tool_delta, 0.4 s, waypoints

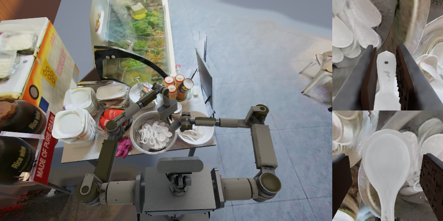R 53 1211 598, -15 97 19, -80 0 -60, 55. L 3 1204 661, 8 99 -11, 80 0 60, 14. Camera 1385, -1 85 52, 100 2 0

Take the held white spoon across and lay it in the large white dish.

R500501509500500501457 L500500500500500500486
